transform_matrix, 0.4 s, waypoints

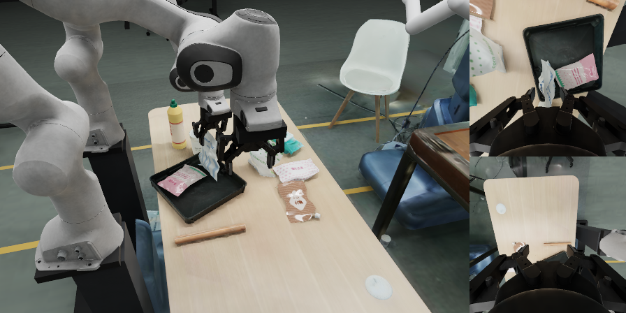R 403 -351 418, 0 0 -100, -100 2 0, 85. L 389 120 161, -7 -2 -100, -96 -25 7, 55. Camera 232 -887 909, 19 75 -63, 97 -25 0
right matrix: -0.024 -1.000 -0.003 0.403 -1.000 0.024 0.000 -0.351 0.000 0.003 -1.000 0.418; gripper: 0.085
left matrix: 0.253 -0.965 -0.069 0.389 -0.967 -0.253 -0.018 0.120 0.000 0.071 -0.997 0.161; gripper: 0.055

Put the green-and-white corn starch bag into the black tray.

right matrix: -0.024 -1.000 -0.004 0.403 -1.000 0.024 0.000 -0.351 0.000 0.004 -1.000 0.418
left matrix: 0.258 -0.964 -0.067 0.406 -0.966 -0.258 -0.018 0.118 0.000 0.069 -0.998 0.224
